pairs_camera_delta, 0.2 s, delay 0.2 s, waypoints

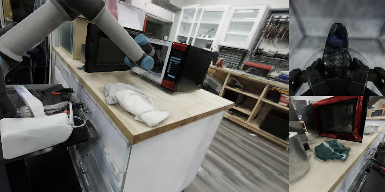R 110 -229 1053, 47 35 81, 71 39 -58, 63. Camera 267, 19 -91 -37

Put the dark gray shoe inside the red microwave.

position x=+2 y=+4 z=+5 rotation rx=-0.3 ry=-0.3 rz=-0.3 grip=-40
